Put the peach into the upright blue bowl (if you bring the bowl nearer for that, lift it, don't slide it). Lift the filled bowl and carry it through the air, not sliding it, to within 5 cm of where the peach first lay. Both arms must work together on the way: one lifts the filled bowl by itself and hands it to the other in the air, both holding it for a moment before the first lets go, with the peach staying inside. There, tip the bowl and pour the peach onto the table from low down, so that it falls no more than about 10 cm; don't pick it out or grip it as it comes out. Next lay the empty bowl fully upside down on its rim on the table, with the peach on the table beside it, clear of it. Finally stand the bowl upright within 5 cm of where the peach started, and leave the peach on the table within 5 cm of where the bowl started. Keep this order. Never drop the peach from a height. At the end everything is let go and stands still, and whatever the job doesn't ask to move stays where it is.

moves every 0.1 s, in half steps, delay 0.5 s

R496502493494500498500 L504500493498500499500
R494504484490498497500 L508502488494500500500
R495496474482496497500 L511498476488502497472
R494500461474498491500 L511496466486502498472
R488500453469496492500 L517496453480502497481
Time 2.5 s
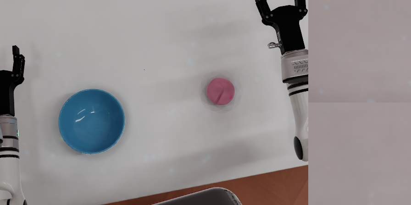C577 R564721364483496598599501517062e581674264 L418732333487507599598487514062e435675235

R490500452467496493500 L524500444476502498500
R487504449465496490500 L527498441476504498500
R483506448465496490500 L527500439476504498500
R481506447465496490500 L529500440474504497500
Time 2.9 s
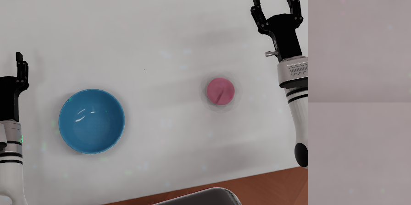C577 R560724356481511598598499520062e593666271 L422733327489515598598488513038e425669237

R481506449465494490500 L529500440474504497500
R479506449465494490500 L529500440474502497500
R479506447465496490500 L529502440473502499500
R477508446465496490500 L533502441476504498500
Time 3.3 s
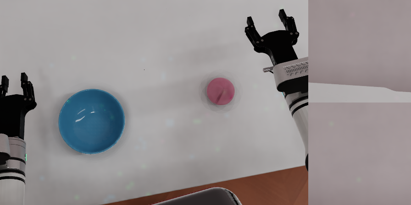C577 R557726345479536591597498523062e603653278 L428734315491532594599490513034e413660237

R477508446465494490500 L531502440476504498500
R476506446465494490500 L531502438473504499500
R476506446465494490500 L533502439473504499500
R477506448469496492500 L532502443476504498500
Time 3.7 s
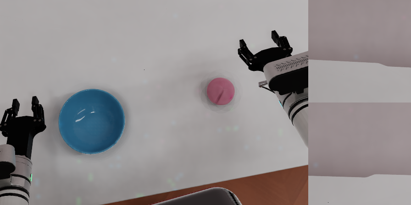C577 R553728335480556580596497527062e604644283 L434734304494548588599490512034e408654238

R479504457473496493500 L526502451480502497500
R482502466479496494500 L518500464484502498500
R485500473483496495500 L514500471487502501500
R488502474485498496500 L512500478491502502500
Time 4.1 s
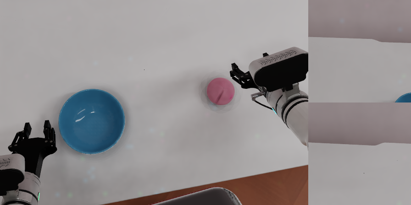C577 R549730323482576562595497531062e600634289 L441735291497563578599492511034e405649239

R489502480486498496500 L511500482492502500500
R492502485488498497500 L511500484494502498500
R492500490492498498500 L508500488496502499500
R494500492494498498500 L505500491496500501500
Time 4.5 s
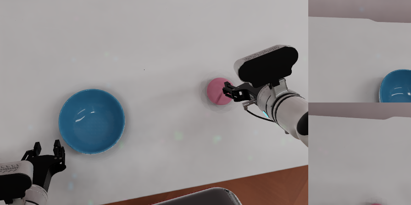C577 R545731313485588545594498534062e594625294 L446735282499574568599492510034e405647241

R494500490494500498500 L505502491
R494500490492500498500 L508500492496500499500
R492502490492498498500 L508500488494502498500
R495500496 L504500493
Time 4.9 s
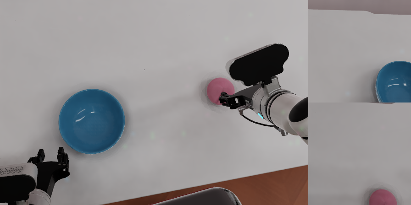C577 R543732309487592537594499535062e590620296 L448736279500576565599492510034e405647242

hold
hold
hold
R498510506 L499508510
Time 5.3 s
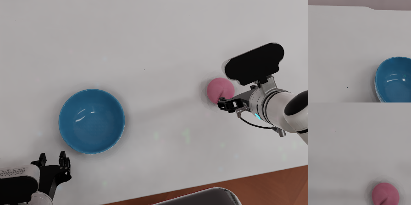C577 R543732307488594533593500536062e588619296 L449736277500578562599492510034e406647242

R497522510 L499516518
R496546514 L498528539
R493562517 L498540551
R495548509 L497530541
R492548508 L500532539
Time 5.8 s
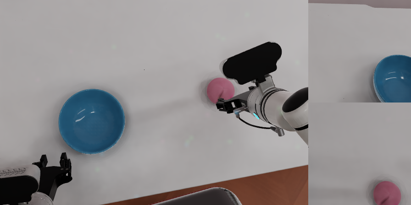C577 R542732307488594532593500536062e587618297 L449736276500579561599492510034e406647243

R494558515 L500540546
R494558513 L499538549
R492550508 L502534538
R492540506 L502530530
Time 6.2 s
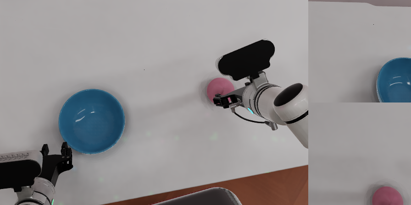C577 R542741311488594532593499536062e586624297 L448742283500579561599492510034e407646246

R495532505 L504524524
R495528503 L501520519
R496522501 L502516515
R496518499 L503512513
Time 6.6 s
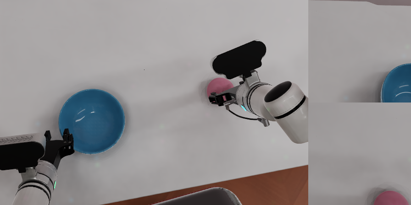C577 R540752315488594532593499536062e583632296 L447750292500579561599493509034e411647249

R498516501 L503510511
R498516501 L503510511
R498516499 L501512511
R498516499 L503512511
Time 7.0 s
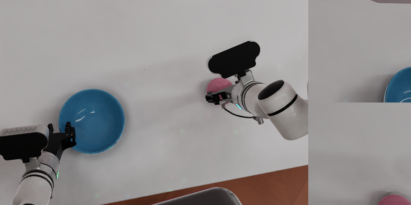C577 R540757316488594532593500536062e581636295 L447755296500579561599493509034e413649251

R501510498500500500460 L502506507500500500466
R499504496499500502460 L503502503501500498466
R501502496500500500460 L502500501501500498478
R501502498498500499460 L500500500502500501495
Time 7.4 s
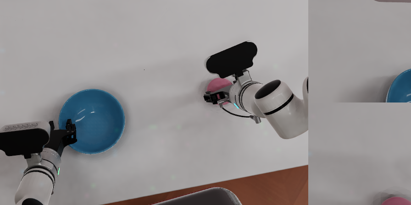C577 R539760317488594532593499536062e580638295 L447756298500579561599492509034e414650251

R501502498498502499460 L500500500500498500496
hold
hold
hold
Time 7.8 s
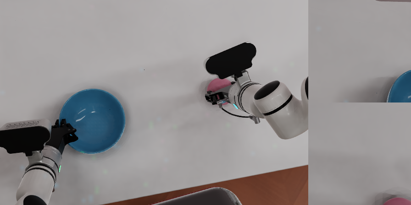C577 R539761318488594532593500537052e580640295 L448758299501579562599492509005e415650251

hold
hold
R498486499
R496474499502498501490
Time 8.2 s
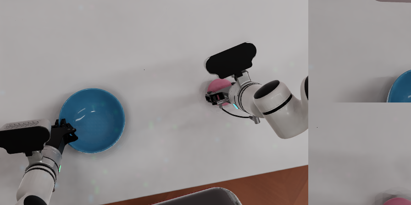C577 R539761317488594532593500536052e580639295 L447758299500579562599492510005e415651251

R480450499503492503490
R466432495503488505490
R442424490504484507490
R431426487507480506490
R426448482506480508490
R430466483504482507490
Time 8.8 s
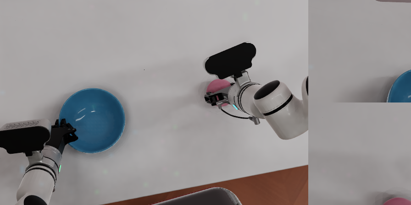C577 R537757316487594532592500538052e579636296 L448758299500579562599492510005e415651251

R440478484503484505490
R432484481505482505490
R431492479505482505490
R426496476502482507490
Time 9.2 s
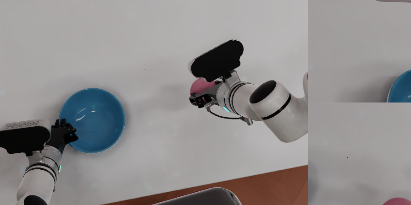C577 R524743313477592532587504550052e577628298 L448758299500579562599492510005e415651251

R456498488503488505490
R454498485503488505490
R443496482503486505490
R426494476502482507490
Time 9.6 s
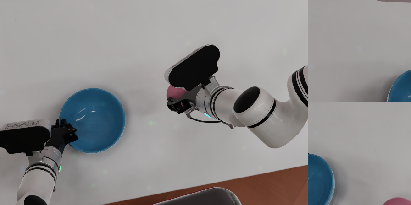C577 R513740309471590531581506558052e572627298 L448758299500579562599492510005e415651251

R454496485503488505490
R456498486503488503490
R442496484503484505490
R426494476502482507490
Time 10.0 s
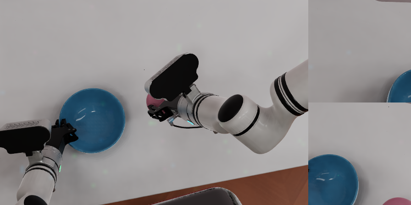C577 R500740306464588530574508567052e565629298 L448758299500579562599492510005e415651251

R454496485503490505490
R455500483503488503490
R442504484503484505490
R434504478502484507490
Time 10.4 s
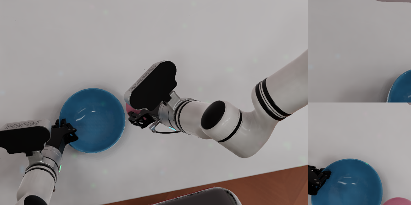C577 R489739302458587528567509574052e559630297 L448758299500579562599492510005e415651251

R444526485503488505490
R451548491501490502490
R469544492499494502490
R481550493
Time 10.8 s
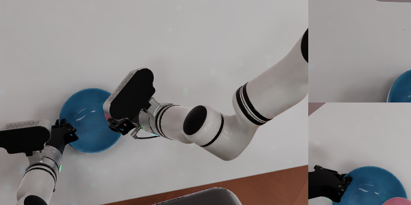C577 R480739300454585526561509579051e554632295 L448758299500579562599492510005e415651251

R487564501
R490564499
R489550493
R491540495
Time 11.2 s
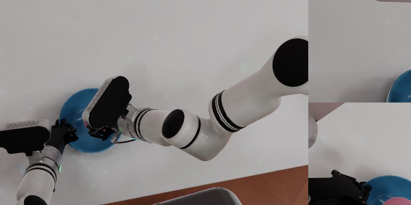C577 R469744298449583524554509583051e547638291 L448758299500579562599492510005e415651251

R495522496500498500514
R500508494500498500512
R501502498500500500510
hold
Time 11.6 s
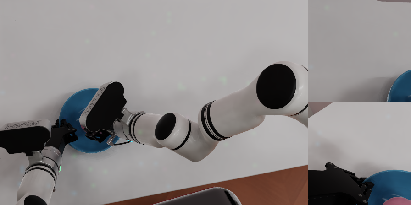C577 R466756299449583523554510584051e544646286 L448758299500579562599492510005e415651251

hold
hold
hold
R506482500
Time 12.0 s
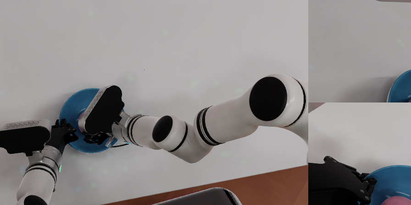C577 R466759298449583523553510584060e543649284 L448758299500579562599492510005e415651251

R511466497
R518436495
R526416497
R522424502
R517444507
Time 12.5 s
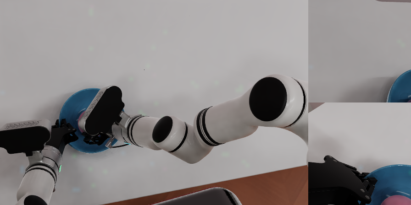C577 R466759298449583523554510584061e543648285 L448758299500579562599492510005e415651251

R508472502
R501490502
hold
hold
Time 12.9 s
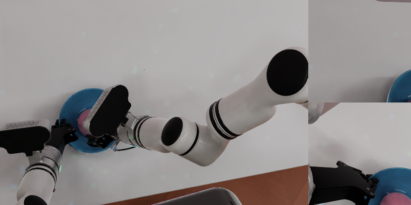C577 R470745296449583523554510584061e547640291 L448758299500579562599492510005e415651251

hold
R517496505502504501473 L500494500
R533492509505508504473 L500490500
R554488515507516504482 L498482501
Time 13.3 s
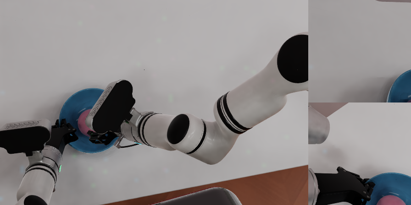C577 R471742296449583523554510584061e549635293 L448758299500579562599492510005e415651251

R566484518509520507500 L497476503
R569484521511520507500 L497474503
R571486522511520507500 L504474507502502501496
R571484520509522507500 L511476511504504501496
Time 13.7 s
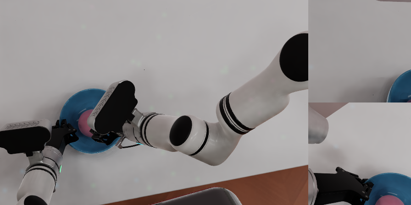C577 R473741296449582525555509583045e551636293 L448757299501579561599492510005e414650252

R574484518509522507500 L515474512
R548490513507514504500 L511482507
R548494515507516506500 L523482515502506501496
R556488522510520509500 L536478520504510501496
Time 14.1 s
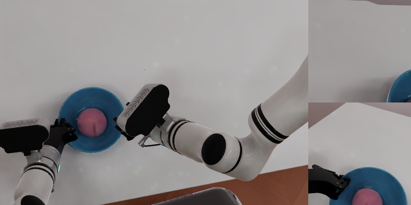C577 R485737300449578537565507576035e561640294 L448753299501579561599492509005e413648253

R563492521509522507500 L541476524504510501496
R559492527512524508500 L549484524502510501496
R561494533514528510500 L560486531502512501496
R542500520509520507500 L546490523502510499496
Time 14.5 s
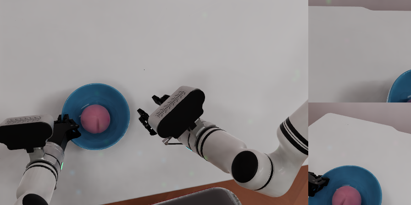C577 R498734303451572549575506566035e572646293 L451749300502578562600493507005e415645255

R540498521509520507500 L546494523502510499496
R548494528512526509500 L555498527500512500496
R540500519509518507500 L549496524501510498496
R522502510505510504500 L546496523500510500496
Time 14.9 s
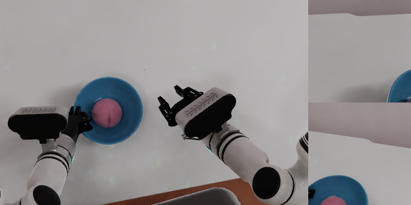C577 R511732309457564563585506553035e579652289 L461745305506577563600493499005e419644260

R518500509503510503500 L547498525500512500496
R517500507503508503500 L549494524502512499496
R507500504 L536498518502508501496
L531498515500506500496
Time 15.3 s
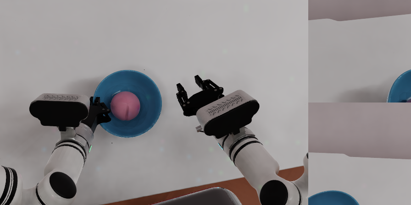C577 R518731314462558572591507542035e583657285 L469745309511577563599493492005e424644264

L531496517500506500496
L525498515500506500496
L520498512
L514498508
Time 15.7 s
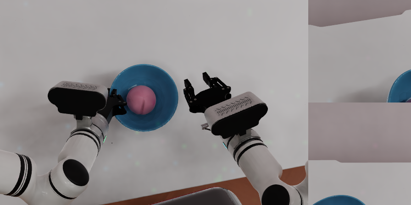C577 R521731316465556575593508537035e584659283 L477744313515577562599493485005e429642267

L512498508500502500496
L514498508500504500496
L516498509
L514498508502504499496
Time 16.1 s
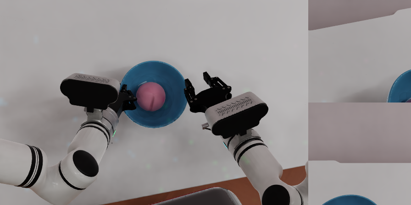C577 R522731316465556576593508537035e584659283 L483744316517577561598493481005e432642269

L509498505
hold
hold
hold
